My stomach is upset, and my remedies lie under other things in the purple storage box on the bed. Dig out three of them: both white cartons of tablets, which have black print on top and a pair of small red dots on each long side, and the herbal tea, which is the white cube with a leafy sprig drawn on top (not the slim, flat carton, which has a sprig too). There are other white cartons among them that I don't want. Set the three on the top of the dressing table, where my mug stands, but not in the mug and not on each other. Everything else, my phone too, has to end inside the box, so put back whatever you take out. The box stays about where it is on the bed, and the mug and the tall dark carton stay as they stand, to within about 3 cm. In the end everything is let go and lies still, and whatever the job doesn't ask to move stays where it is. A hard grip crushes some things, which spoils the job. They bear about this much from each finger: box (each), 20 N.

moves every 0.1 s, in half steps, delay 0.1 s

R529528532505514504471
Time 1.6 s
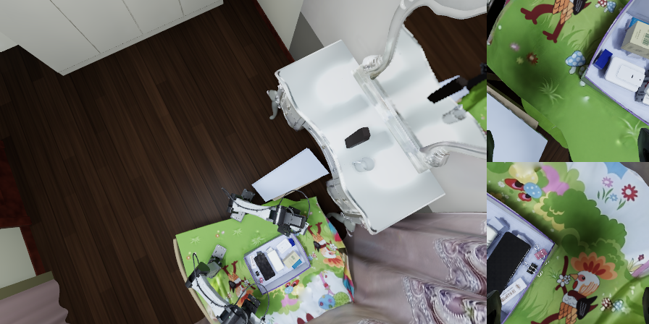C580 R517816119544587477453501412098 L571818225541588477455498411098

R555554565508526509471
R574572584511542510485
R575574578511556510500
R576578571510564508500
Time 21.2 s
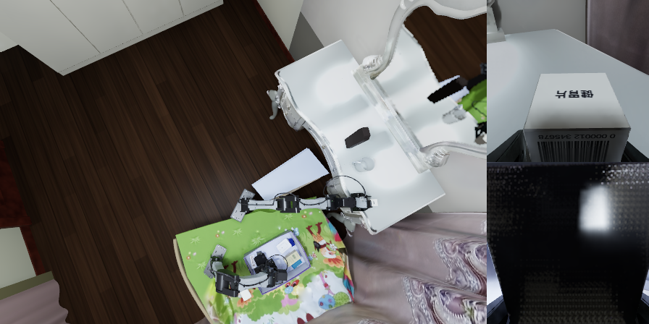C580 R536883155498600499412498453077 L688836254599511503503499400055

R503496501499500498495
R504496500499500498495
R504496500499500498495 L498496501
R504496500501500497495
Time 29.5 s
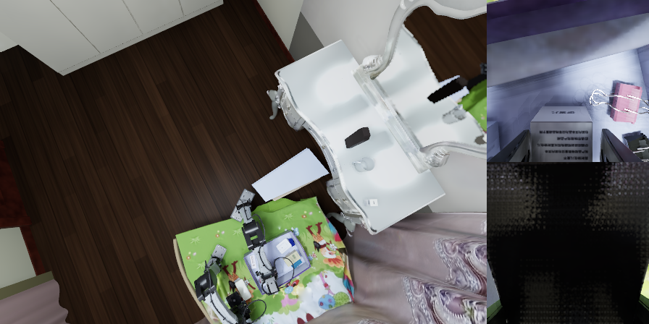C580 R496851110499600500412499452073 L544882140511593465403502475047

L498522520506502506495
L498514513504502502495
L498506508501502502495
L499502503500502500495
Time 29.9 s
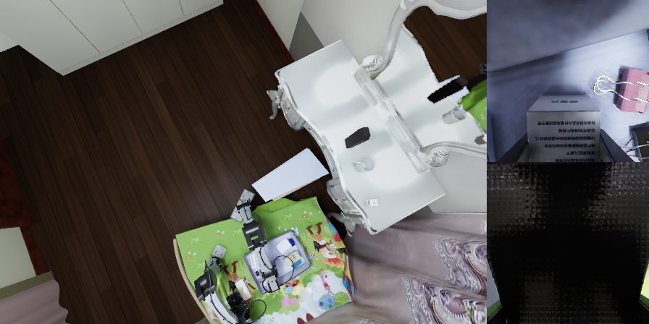C580 R496851110499600500412499452073 L544885143508594468403500475040

L500500500500500500495
L500498500500500500495
L500498500500500500495
L502498499500500500495
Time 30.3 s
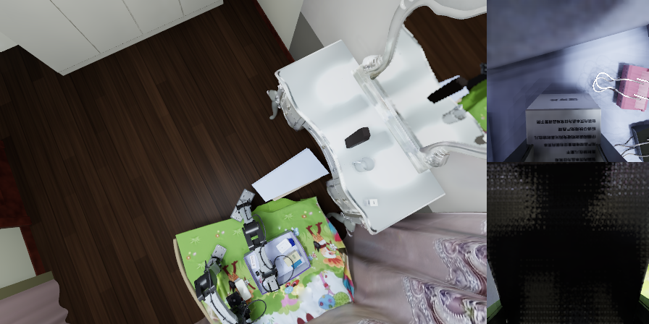C580 R496851110499600500412499452073 L544885143508594468403500476034

hold
hold
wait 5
L500466500499500498495
L500436500497498499508
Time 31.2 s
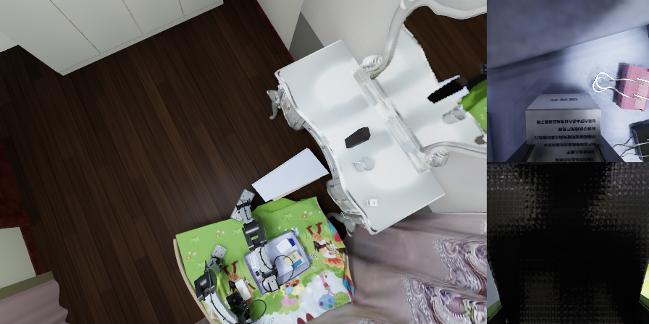C580 R496851110499600500412499452073 L544885143508595469403500476033

L502394496488498496500
L508354486475498489500
L521324488462494483500
L535314493456492482500
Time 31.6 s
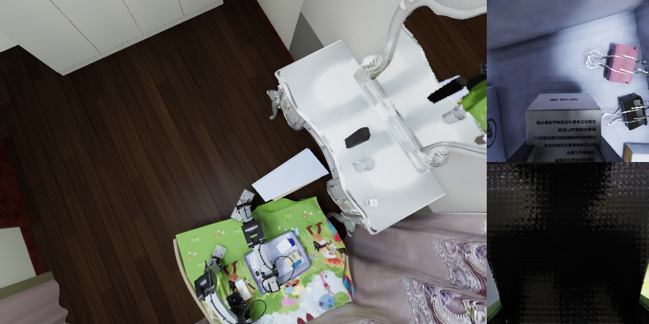C580 R496851110499600500412499452073 L543877146507595471403499476033

R536508537500492500500 L560332511458482481500
R569514573500484500500 L576354522461476482500
R592520603503480501500 L601378535463470481500
R594528609503486501500 L619392543463464481500
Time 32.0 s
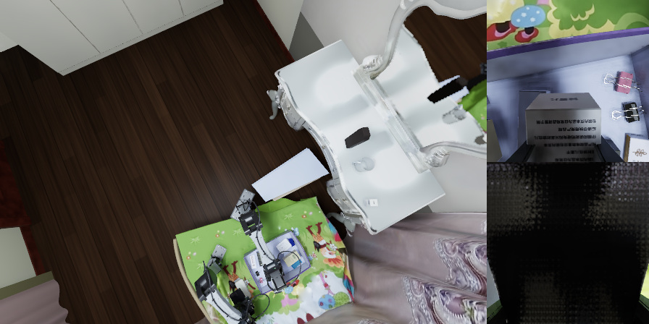C580 R504851117499600499417499444073 L553856149518588455406502467033

R591532609503490501500 L630408557467458480500
R591536609505490504500 L628424565471458483500
R591542609506490506500 L624434575474458483500
R599540606503490505500 L623438580475456482500
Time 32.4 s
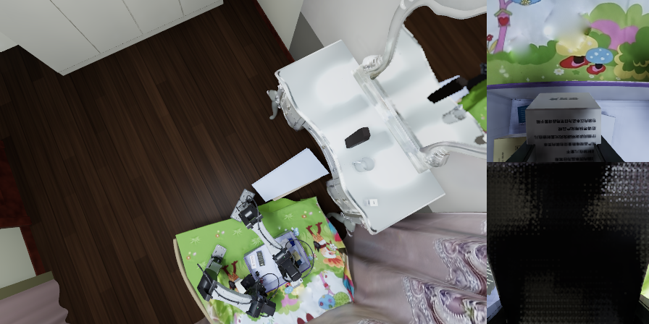C580 R520854135500600498426499432073 L576844157537577448416504446033

R606532602503490501500 L619438585474458480500
R605530600502490499500 L616436589476458479500
R585546582503494501500 L613438598478458478500
R567562565501496502500 L609438600479458477500
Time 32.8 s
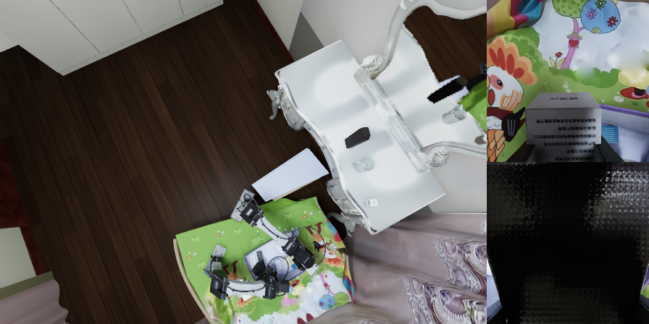C580 R537859152500600498435498424073 L599837171556566450431504428033

R537578538 L605442605479458477500
R519588519 L603450609482460478500
R498590508501502506500 L601458614485460479500
R481592507501502513500 L600468615486460480500
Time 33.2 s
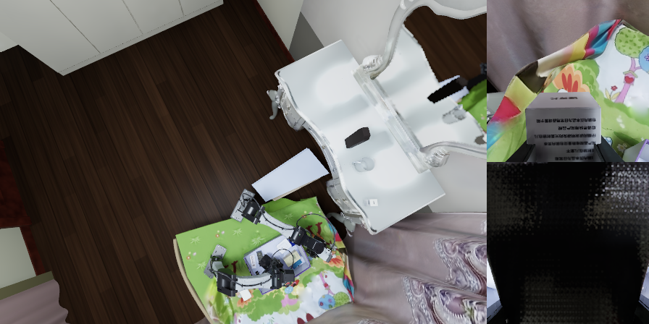C580 R546868158504600499436502423073 L618829188574552457448504415033

R480586505501502513500 L597476619487462482500
R480578505502502511500 L597474622487462482500
R481560507502500511500 L593466626488462479500
R480544505502500511500 L588456627487464475500
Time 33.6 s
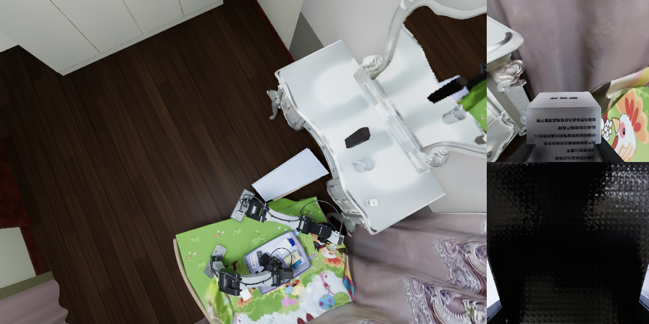C580 R545877158503600499436501424073 L635828209585543471467503406033

R483532506501500509516 L583450630491464473500
R484530505501500509516 L579450635491464473500
R484530505501500509509 L572454639492466475500
R484530505501500509500 L568458644493466474500
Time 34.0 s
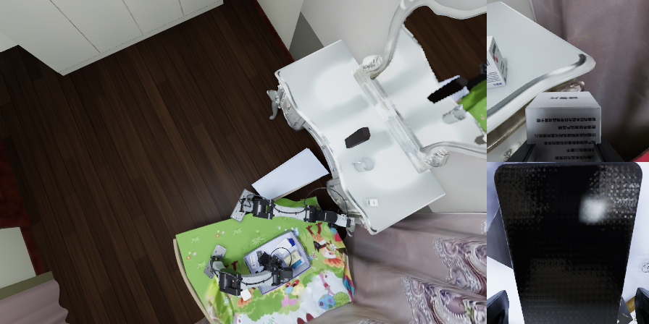C580 R545878158503600499436501424088 L649825232594531486485502401033

R484482505501500509500 L562460645493466474500
R487430506500500507500 L558462643493468474500
R516390518501504497511 L560470627495472477500
R554372531501508483510 L562476614497474479500
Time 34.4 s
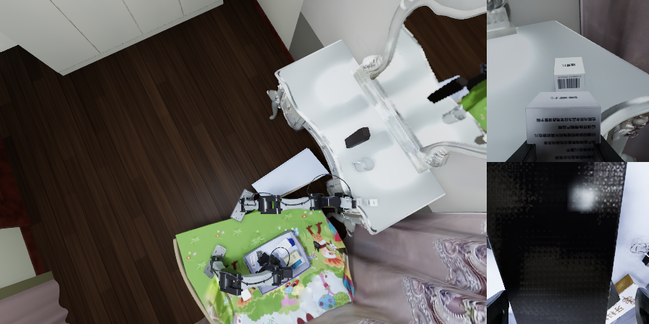C580 R541876159494600499436496424090 L660823256598520503502502400033

R574382553503516477506 L570488586496480481500
R581402568504522479500 L576498568495484484500
R587446583505528485500 L577510542496490486500
R589476589505530490500 L575516527496494489500
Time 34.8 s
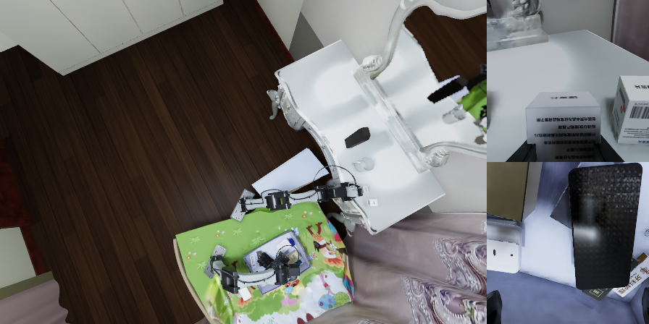C580 R553857168505600499432503427098 L672827271598515512512501401033

R580506583502530496500 L561520517497494490500
R571520572503528501500 L548522511498496492500
R551548549499522510500 L519510508498496492500
R536568532498516515500 L498514504497496495500
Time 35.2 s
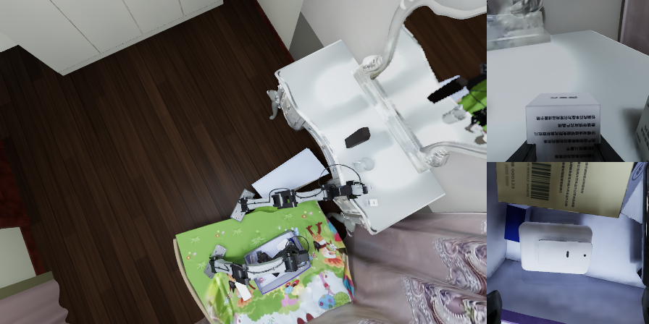C580 R565859182506600500424504435098 L681832274599511512512500401032

R518550515497510514500 L484522500
R510522505499506505500 L477528500497496502500
R508492502 L478526502497496507500
R508482502501502495500 L485524502497496507500
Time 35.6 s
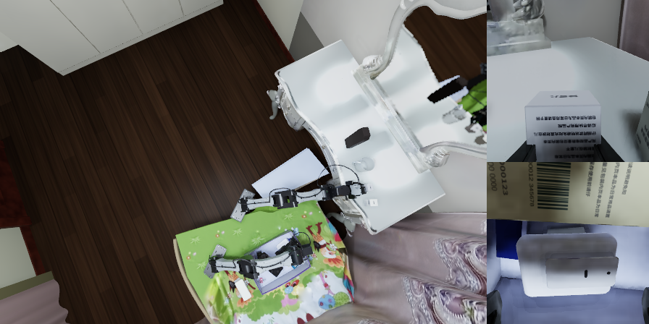C580 R568869184496600498421496439098 L680832273599507513513500401032

R507482503 L489522502497496507500
R507482503 L490520503497496507500
R504486502 L490520503497496507500
R501492502 L489520502497496507500
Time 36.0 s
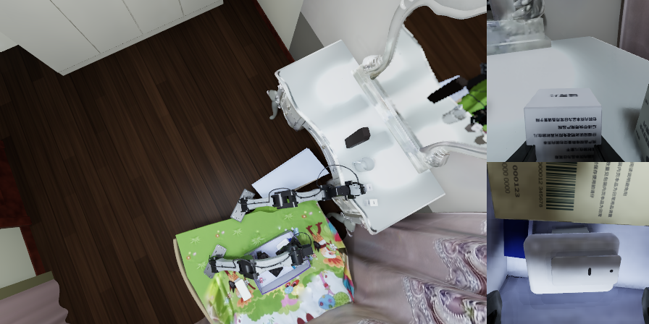C580 R569868184498600499421498439098 L680832273599507513513500401032

R500496500 L494518501497496507500
L497516502498496504500
L499512503
L499512503
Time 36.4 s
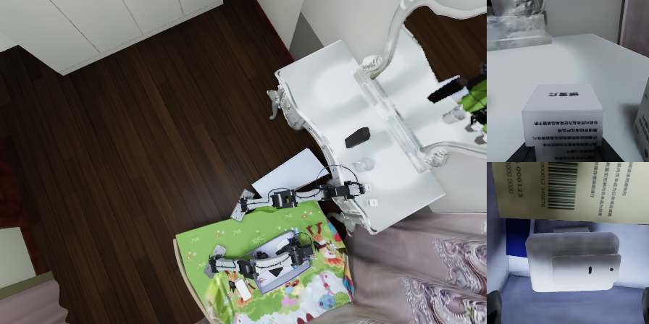C580 R569867184499600499421498439098 L679833273599508513513499401032

L499512503
R495518503 L499512503499498503523
R490538506500496500500 L501512502499498503523
R484554505 L503492501501500497512
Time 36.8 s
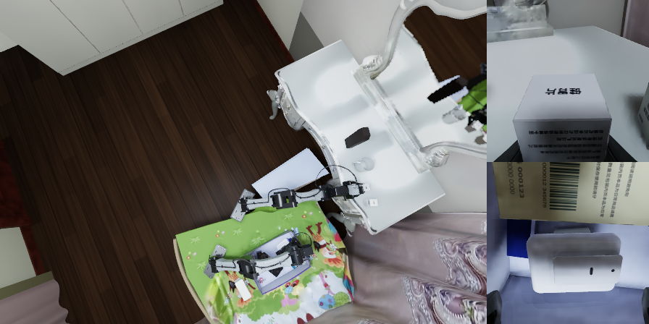C580 R569869185499600499421498439098 L678836274598512514515499401048

R482546501 L505484497
R490534499 L505484497
R492528498 L505484497
R492516498 L504484495
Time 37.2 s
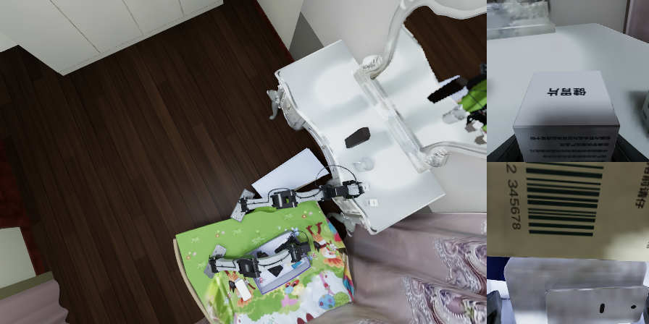C580 R568880185497600498421496439098 L678837274598513515515499401055

R491506496 L505484497
R493496497501498497495 L505484497
R495492499501498497495 L505486497
R495490499500498496495 L503486498
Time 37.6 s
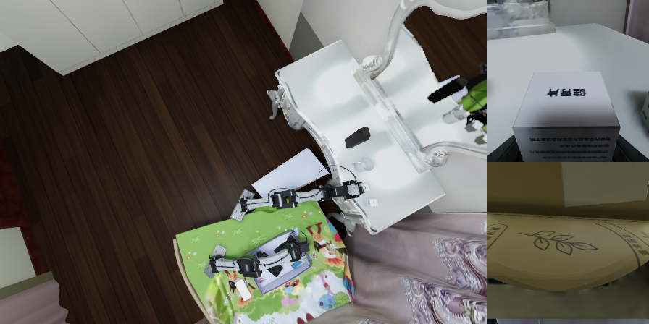C580 R567883185496600498421496439095 L678837274598512515515499401055

R496488498500498496495 L502486499
R495488499501498497495 L501486497
R495488499501498497495 L501488497
R496490498501500497495 L501492497
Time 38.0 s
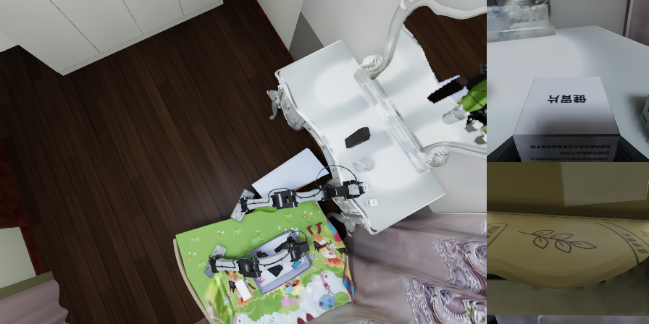C580 R567882185497600498421496439088 L679836274598511515515499401055

R499494498501500497495 L499496498
R499498498499500498495
R499500498500500500495
R499502498500500500495
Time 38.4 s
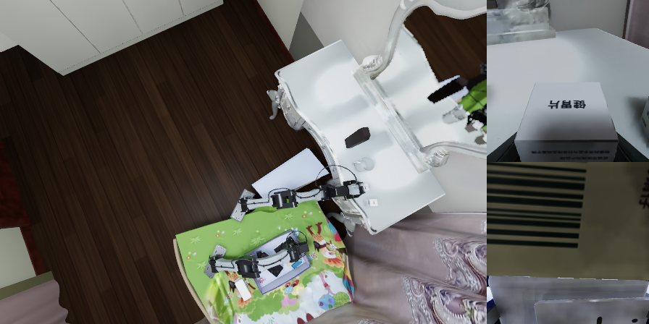C580 R567881185498600498421497439082 L679835274598511515515499401055

R500500500500500500495
R500500500500500500495
R500500500500500500495
R500500500500500500508
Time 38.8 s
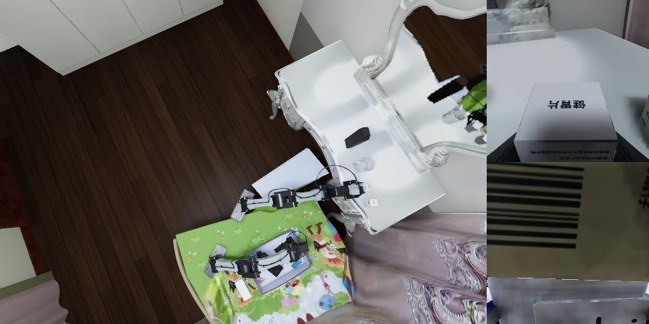C580 R567881185498600498421497439081 L679835274598511515515499401055

hold
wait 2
R502468499501500497500 L497492499
R502436499 L495488499
R498402489501500490500 L475476497
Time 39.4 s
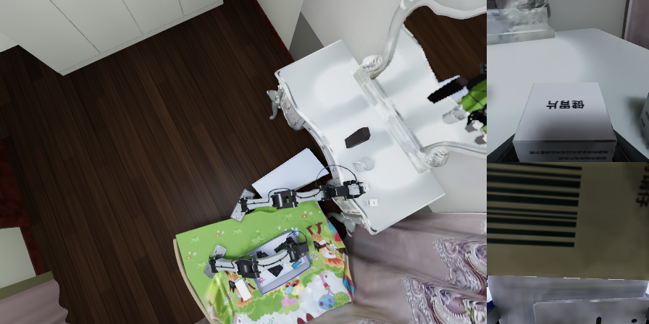C580 R566880185497600498421496439081 L679835274598510515515499401055

R504380484505500481500 L456468494
R487382459505500481500 L415438483
R473394439502498485500 L387402475503502498500
R448424405501500495500 L375390452514508503500
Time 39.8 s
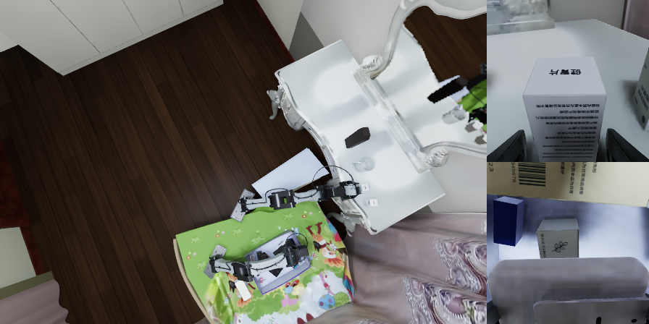C580 R564863183504600500422503438081 L671836273598515515515499401055

R425456387 L378396429525514511500
R413478375499498510500 L385436401539524523500
R407484374499496510500 L393474380549532531500
R407484376499492510500 L397500371559540537500
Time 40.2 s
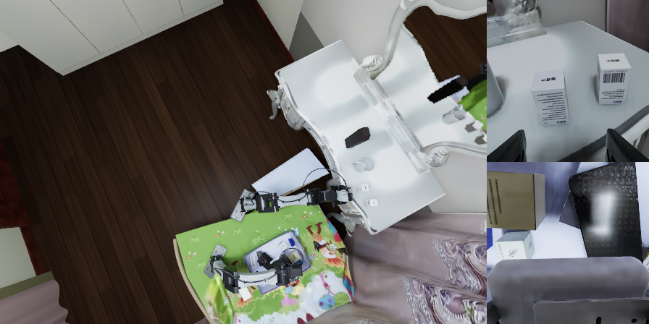C580 R552854164505600499420504440081 L652822263597523509507510401055

R407484376499492510500 L396508374565544538500
R407484376501490509500 L394506379571550537500
R407486376501490509500 L393504385572554534500
R437492419501488509500 L396506397573558528500
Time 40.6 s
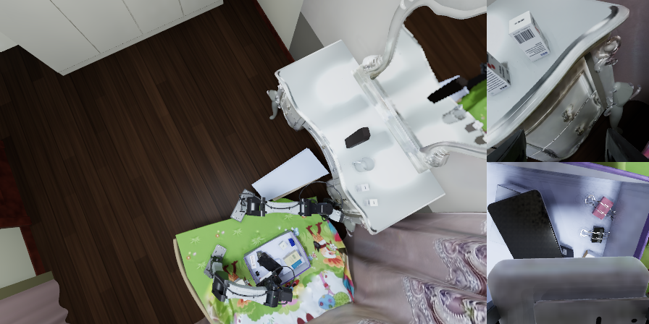C580 R536849142502600499419501442081 L635826241588548495475536410055

R469500465501486506500 L401498406573560524500
R490508495501488506500 L406490414570564519500
R493508500501494506500 L409482419568568515500
R495508499501496506500 L412484427564572513500
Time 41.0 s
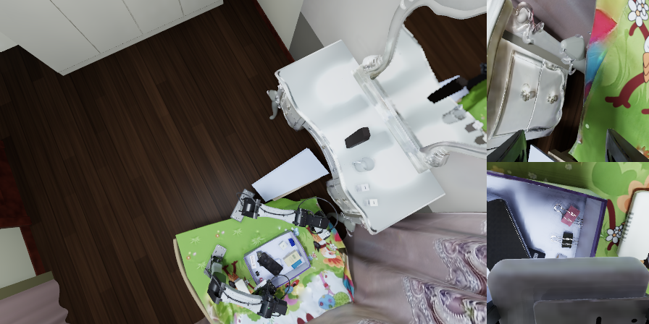C580 R531848135501600499421500439081 L618833223569571487437550441055

R495508499 L414490431562574514500
R496506498 L417496436559578513500
R496506498 L422504437558580514500
R499506498 L428520438557582517500
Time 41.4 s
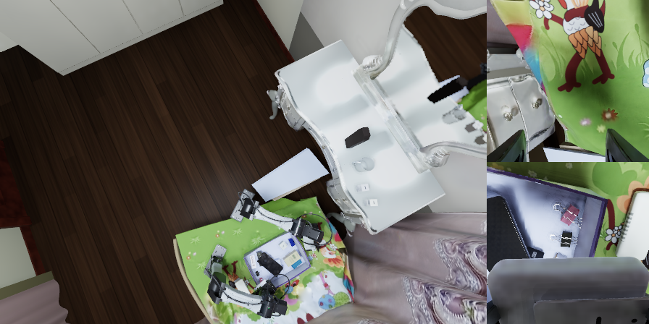C580 R530848135500600499422500438081 L601835210551584485414550487055

R502506499 L431534439556584520500
R502506499 L428544438553586522500
R501506497 L426546435550586521500
R501506497 L427554437545580520500
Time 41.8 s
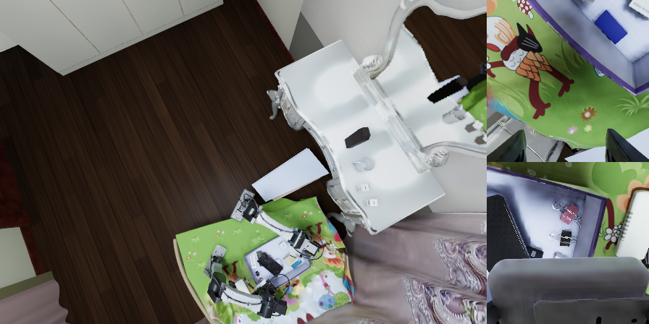C580 R530848135500600500422500437081 L587841199531595491413532538055

R502504499 L428562438539574518500
L434572449533560515500
L438582456529550513500
L450600474522532510500
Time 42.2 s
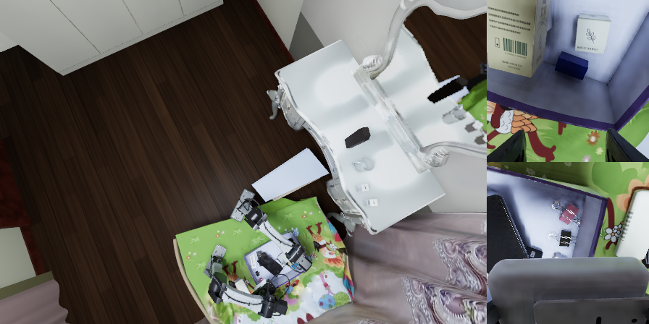C580 R530849135499600500422499437081 L576851187519598497431515571055

L461610486516518507500
L474580504515508505500
L482544513512506504500
L491520512510504501500
